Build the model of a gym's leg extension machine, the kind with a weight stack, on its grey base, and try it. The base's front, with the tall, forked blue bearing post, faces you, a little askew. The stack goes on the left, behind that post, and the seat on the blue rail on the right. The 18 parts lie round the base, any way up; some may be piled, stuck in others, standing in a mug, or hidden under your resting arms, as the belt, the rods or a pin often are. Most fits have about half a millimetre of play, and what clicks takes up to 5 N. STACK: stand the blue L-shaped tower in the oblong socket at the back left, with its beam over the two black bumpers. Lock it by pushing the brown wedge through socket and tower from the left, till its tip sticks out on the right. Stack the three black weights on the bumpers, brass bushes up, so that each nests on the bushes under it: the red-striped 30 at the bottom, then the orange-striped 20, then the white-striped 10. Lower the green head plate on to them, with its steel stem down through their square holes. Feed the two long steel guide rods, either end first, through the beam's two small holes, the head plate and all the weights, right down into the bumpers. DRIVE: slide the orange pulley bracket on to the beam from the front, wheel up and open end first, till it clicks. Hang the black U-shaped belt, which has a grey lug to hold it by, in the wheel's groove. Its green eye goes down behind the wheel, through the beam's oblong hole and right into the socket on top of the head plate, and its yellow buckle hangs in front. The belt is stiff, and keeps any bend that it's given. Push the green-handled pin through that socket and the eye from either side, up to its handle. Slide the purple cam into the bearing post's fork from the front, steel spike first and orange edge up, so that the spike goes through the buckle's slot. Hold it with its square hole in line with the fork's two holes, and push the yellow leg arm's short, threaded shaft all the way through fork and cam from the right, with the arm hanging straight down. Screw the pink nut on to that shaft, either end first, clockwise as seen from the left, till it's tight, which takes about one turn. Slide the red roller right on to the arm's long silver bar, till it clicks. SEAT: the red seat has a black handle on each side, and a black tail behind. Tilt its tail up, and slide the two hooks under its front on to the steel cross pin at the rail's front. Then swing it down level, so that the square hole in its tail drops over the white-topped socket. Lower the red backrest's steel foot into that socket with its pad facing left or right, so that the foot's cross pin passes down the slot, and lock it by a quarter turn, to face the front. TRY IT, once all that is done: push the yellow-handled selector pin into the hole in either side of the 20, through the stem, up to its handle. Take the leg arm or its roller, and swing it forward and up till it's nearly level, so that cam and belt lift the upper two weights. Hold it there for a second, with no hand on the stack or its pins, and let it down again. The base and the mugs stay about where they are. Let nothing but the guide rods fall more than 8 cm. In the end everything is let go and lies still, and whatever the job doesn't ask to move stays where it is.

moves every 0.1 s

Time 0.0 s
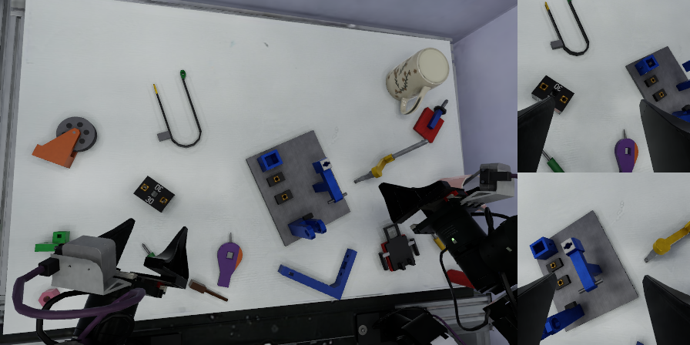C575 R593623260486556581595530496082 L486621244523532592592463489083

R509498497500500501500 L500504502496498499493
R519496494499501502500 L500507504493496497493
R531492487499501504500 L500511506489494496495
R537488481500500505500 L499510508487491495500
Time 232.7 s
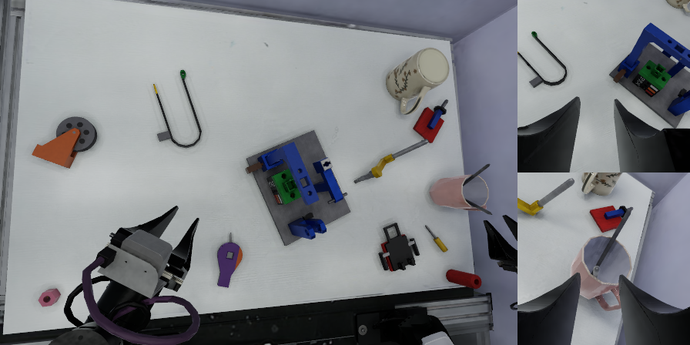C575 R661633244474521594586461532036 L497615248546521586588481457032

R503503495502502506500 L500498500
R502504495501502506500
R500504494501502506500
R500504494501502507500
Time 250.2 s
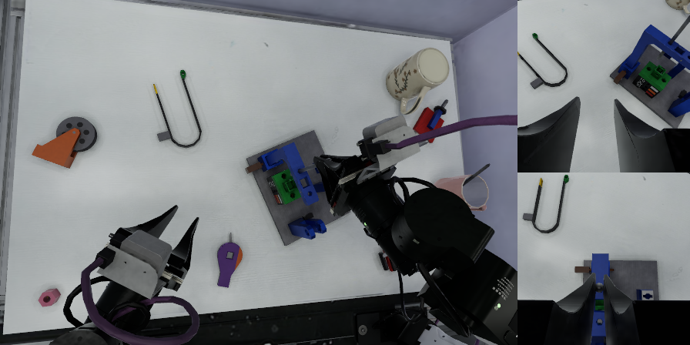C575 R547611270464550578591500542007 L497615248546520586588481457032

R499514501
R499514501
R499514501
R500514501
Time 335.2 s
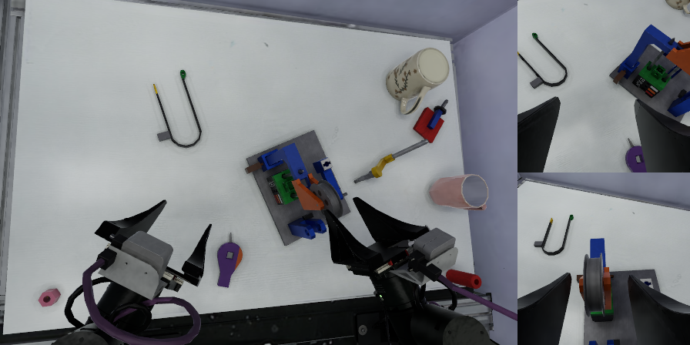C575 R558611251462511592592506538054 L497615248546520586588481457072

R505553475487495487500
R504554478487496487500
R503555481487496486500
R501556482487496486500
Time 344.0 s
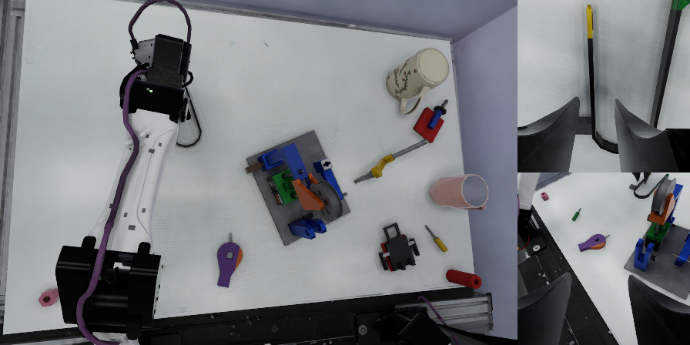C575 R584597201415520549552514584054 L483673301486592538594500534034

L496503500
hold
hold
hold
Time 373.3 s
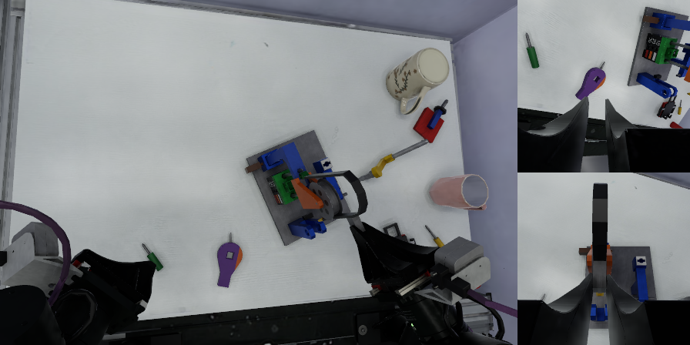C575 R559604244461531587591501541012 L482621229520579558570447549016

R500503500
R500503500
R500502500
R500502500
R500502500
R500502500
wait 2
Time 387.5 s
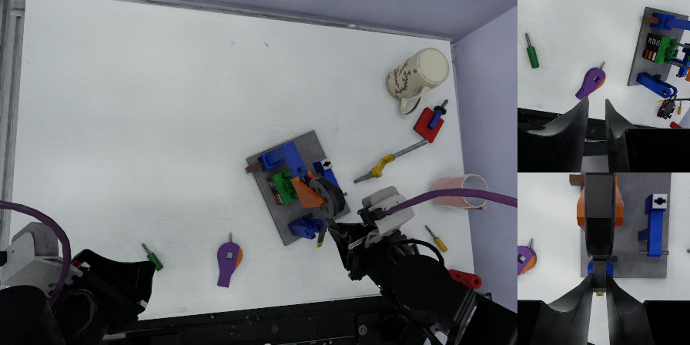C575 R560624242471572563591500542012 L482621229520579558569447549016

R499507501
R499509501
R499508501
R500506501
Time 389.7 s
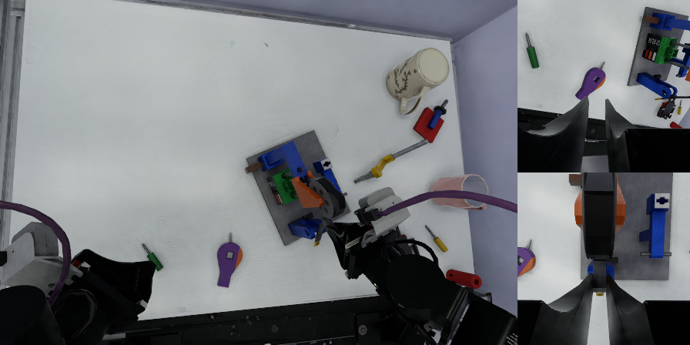C575 R559626242471571564591500542012 L482621229520579558569447549016

hold
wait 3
R500500500503500501490 L506496504501504500492
R500501500506500502490 L512491508503509501492
R500501500510500504490 L520484515505516502494
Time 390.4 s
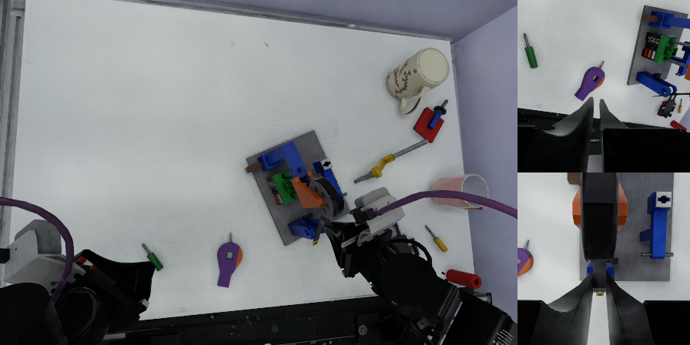C575 R559629242471571565591499542012 L484620230522579557571447546006

R501495500513500506490 L525478520508521502500
R501489501515500507490 L529476523510524502500
R500486502515500507490 L531477523511525502500
R500486503516499507490 L534477521512526502500
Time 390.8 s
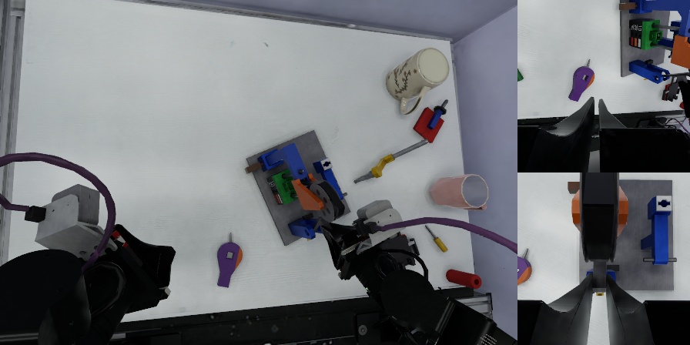C575 R559631242468562571591500541012 L492614237532576557580446527005

R500486502516499507490 L535477521512527502500
R500486501517499507490 L535477520513527502500
R500486501517499506490 L536477519513527502500
R500485501517500506490 L538479517514526501500
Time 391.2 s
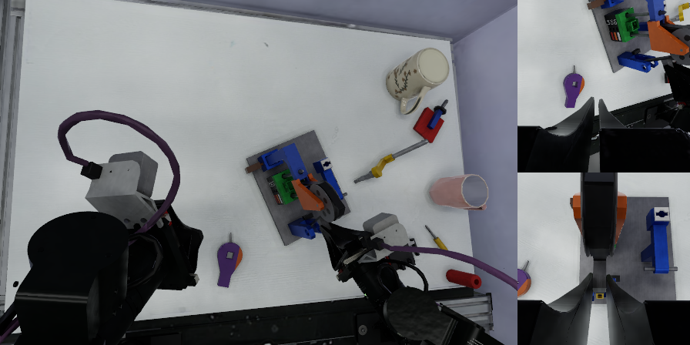C575 R559632242464550579591501541012 L502608243544571554584446501005

R500485502516499506490 L540479516514526501500
R500485502516499506490 L541480515514526500500
R500485502516499506490 L541480515514526500500
R500485501517500507490 L542481513515526500500
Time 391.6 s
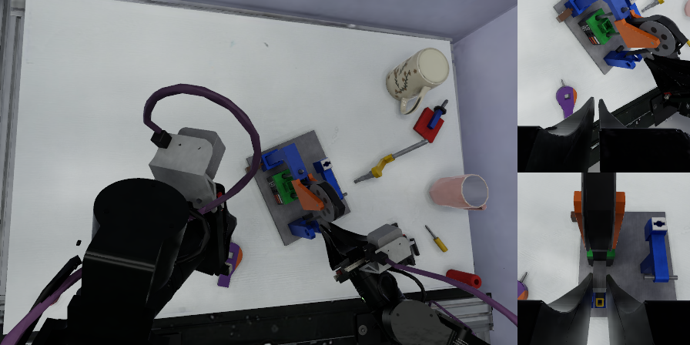C575 R559632242462539584591500541012 L514604248556566550582448476005

R500485501517500507490 L544482511515527500500
R500484501516500506490 L545483509515527499500
R500484501514499505490 L546483508515527499500
R500483501511499504490 L546484506516526498500
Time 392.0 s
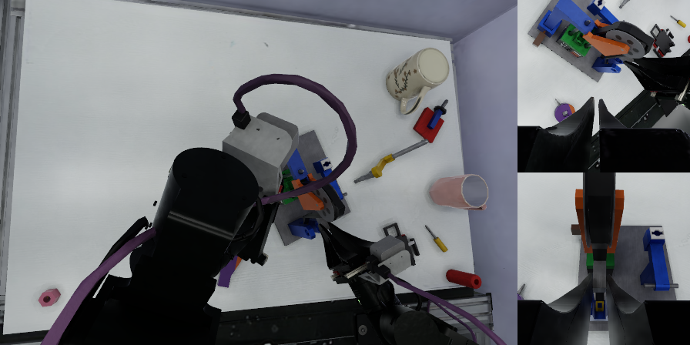C575 R559632243460527588591500541012 L527600251567561542574453452005

R500484500508499503490 L547484504516526498500
R500484500506499502490 L547486502516525497500
R500484499505499502490 L543487501515523497500
R500484499504499502490 L535490500513519497500
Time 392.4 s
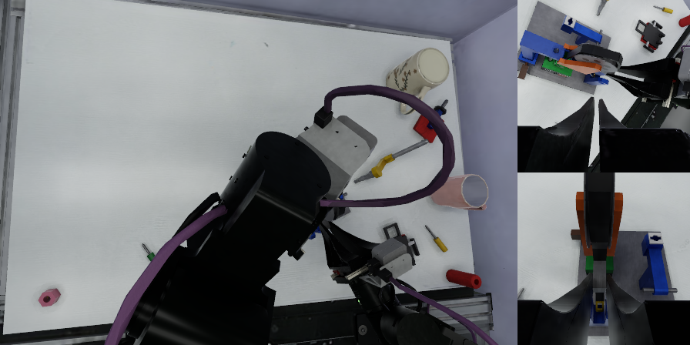C575 R559631243460524588591499542012 L540597252576556533560459432005

R500487499503500502490 L529490500511517497500
R500491499 L525490499510514497500
R499496500 L523491499509513497500
L521493498508511497500
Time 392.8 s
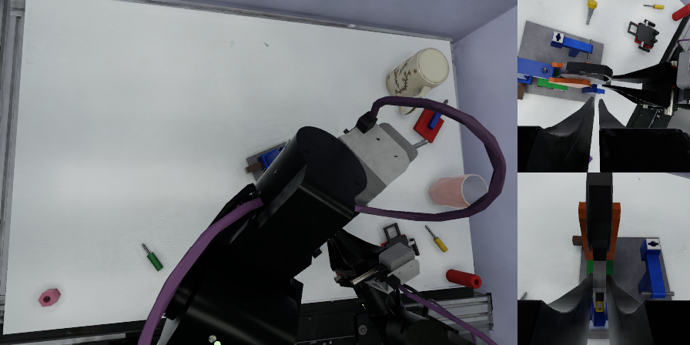C575 R560629243459521589591499542012 L546596251580553528551463423005

L518494498507510497500
L514494500506508498500
L513494500505508498500
L514494499505508498500
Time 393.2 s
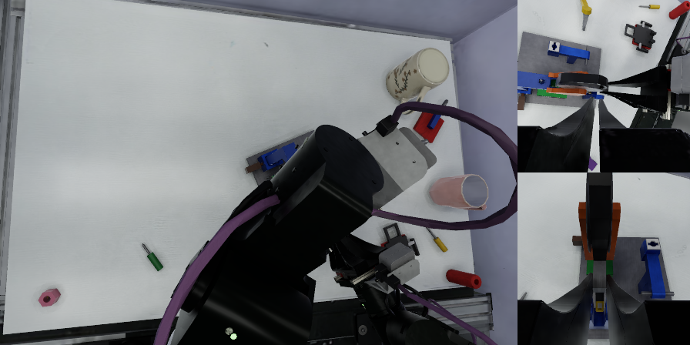C575 R560629243459521589591499542012 L549595252582551526547466419005

L514496497505508498500
L514497496504508498500
L511497498504506498500
L508497500503505498500
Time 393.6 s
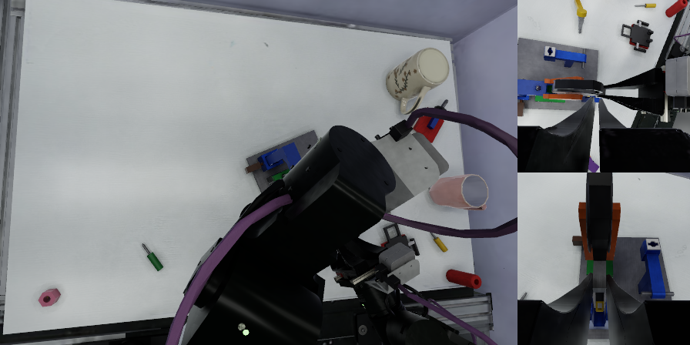C575 R559628243459521589591500542012 L551595251583550524544467416005

L506497500503504498500
L506497500502504498500
L505497500502504498500
L505497500502504498500
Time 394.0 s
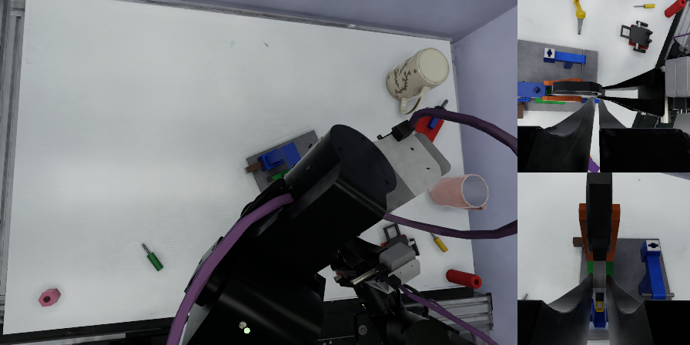C575 R559628243459520589591500541012 L552595251584550523543467416005

L504497500502503499500
L503497500
L502498500
hold
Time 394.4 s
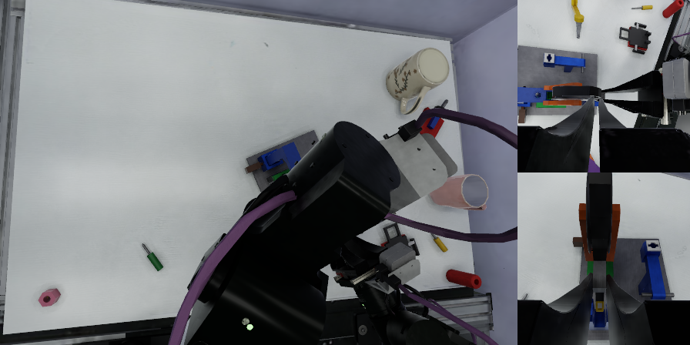C575 R559628243459520589591500541012 L553594251585548522540468414005

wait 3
L503506500
L506510501500499499500
L509515502
L509521503498498499500
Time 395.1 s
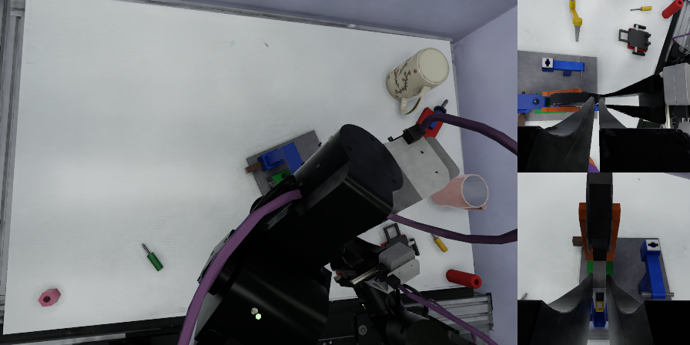C575 R559628243460521589591499541012 L555596251585548521538469413005

L506517503499497499500
L504513504499497498500
L500510503500497499500
L497508503500497499500
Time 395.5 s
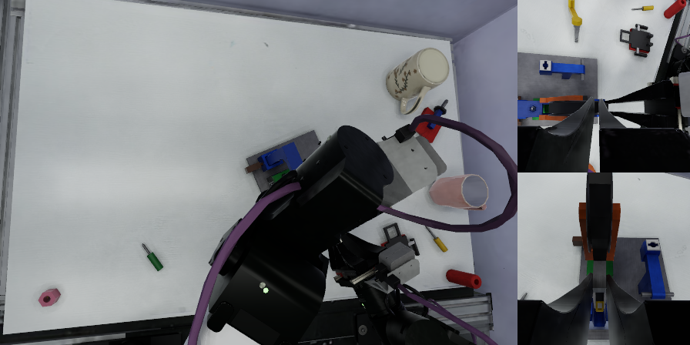C575 R559628243460521589591499541012 L558601253586547520538468413005

L494507503500497499500
L493507503499497500500
L492506502499497500500
L492504502
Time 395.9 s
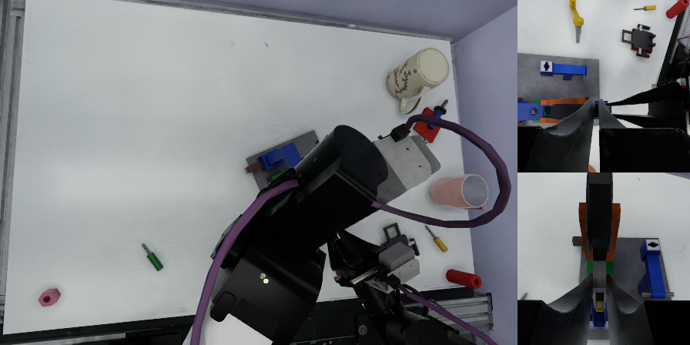C575 R559628243460521589591499541012 L558603254586547520538468413005

L492506502499497500500
L491507503499497500500
L490508504499497500500
L489508504499497500500
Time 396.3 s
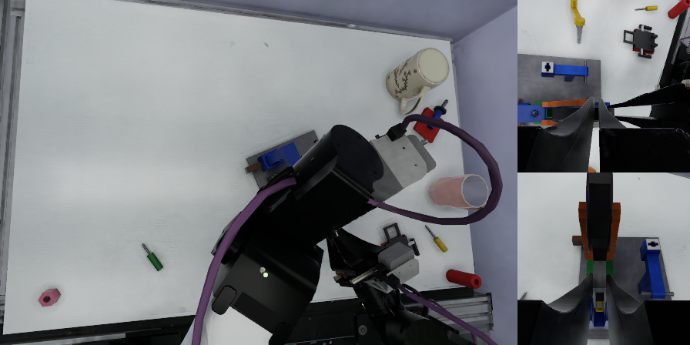C575 R559629243460521589591499541012 L559605254586546521538468413005

L488508504499497500500
L488509504499497500500
R500498500 L488509504499497501500
R499497500 L487510504498497501500
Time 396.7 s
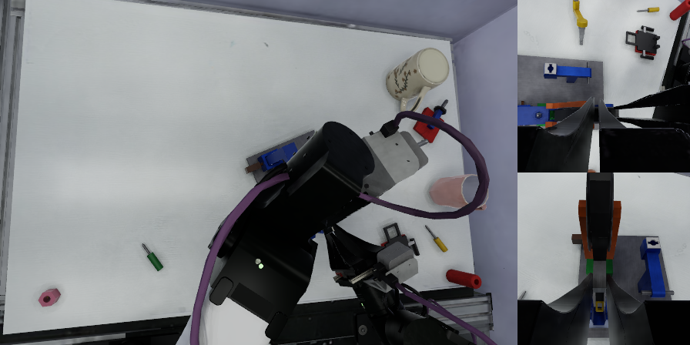C575 R559629243460522589591499541012 L558606256587545521538468413005

R499497500 L488511502498497501500
R499497500 L488513502498497502500
R500497500 L488514501498497502500
R500497500 L488514499498498502500
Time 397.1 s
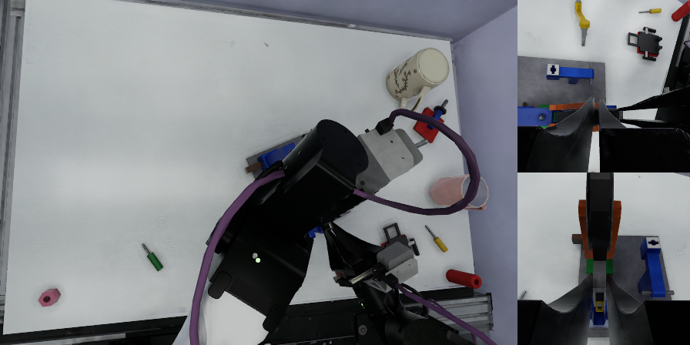C575 R559629243460522589591499542012 L558607257587544522538469413005

R500497500 L488513498498498502500
R500498500 L488511497497498503500
R500497501 L488509496497498503500
R500497501 L488508495496498503500
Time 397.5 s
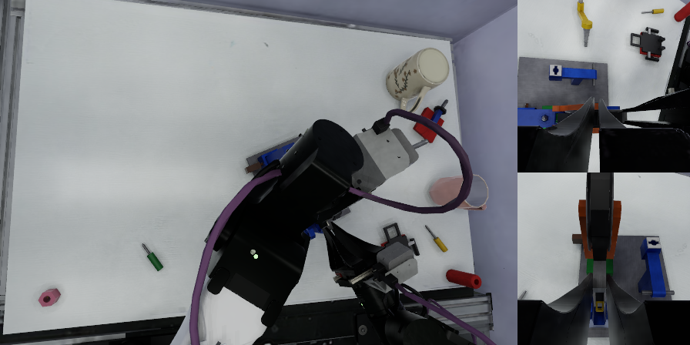C575 R559629243460522589591499542012 L558608258587544522538470413005

R500497501 L488508495496498503500
R500498501 L488508495496498503500
R500498501 L489508495496498503500
R501497501 L491507495497498502500
R501497501 L494507496497499502500
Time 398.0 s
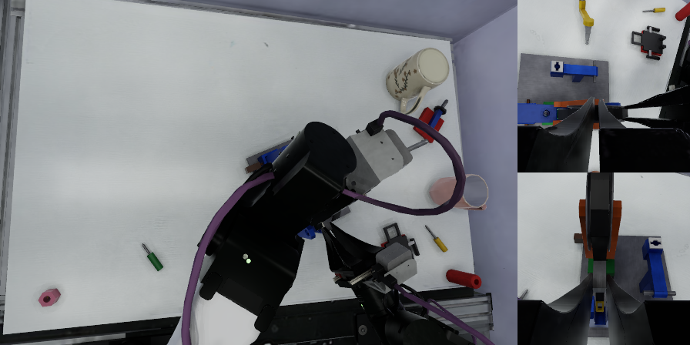C575 R559629242459522588590499543012 L556609257587544523539470413004

R501497501 L496508497497499502500
R501498501 L497507498497499502500
R501498502 L497507498497499502500
R502498501 L498507498497499502500
R501498501 L498507498497499502500
R501498501 L498506498497499502500
R501498501 L498505499497499502500
R501498501 L498505498497500502500
R501498501 L498505498
L499504498
